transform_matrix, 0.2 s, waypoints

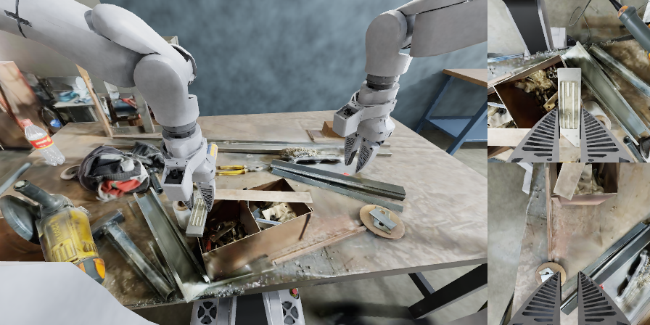R 224 -301 252, 7 -16 -99, 93 38 0, 29. L 112 138 202, 8 0 -100, 3 100 0, 38. Base. Camera -222 24 620, 78 0 -63, 0 -100 1
right matrix: -0.374 0.925 0.066 0.224 0.912 0.380 -0.156 -0.301 -0.170 0.002 -0.986 0.252; gripper: 0.029
left matrix: -0.996 0.034 0.079 0.112 0.034 0.999 0.002 0.138 -0.079 0.004 -0.997 0.202; gripper: 0.038
base: 0.000 0.000 0.000

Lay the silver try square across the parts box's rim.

right matrix: -0.376 0.924 0.065 0.224 0.911 0.381 -0.156 -0.301 -0.170 0.001 -0.986 0.252; gripper: 0.031
left matrix: -0.996 0.033 0.077 0.106 0.034 0.999 0.000 0.139 -0.077 0.002 -0.997 0.189; gripper: 0.024
